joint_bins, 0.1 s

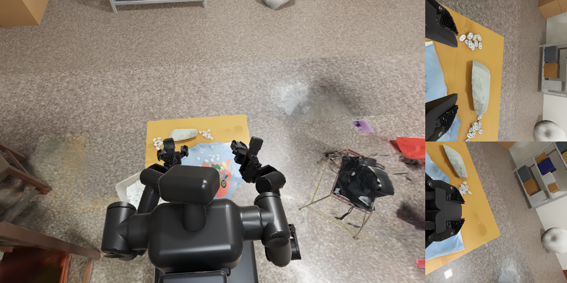R joints 13 -13 -6 -138 -62 53 -38, 456 -195 167, 84 12 -54, -10 -93 -36, 0. L joints -1 11 -19 -120 37 51 46, 496 134 93, 79 8 -60, 10 -99 0, 82. Camera -148 -49 1318, 48 -2 -88, -6 -100 -1

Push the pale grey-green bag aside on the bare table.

125 125 133 135 121 118 123 0 122 124 124 141 127 121 129 255
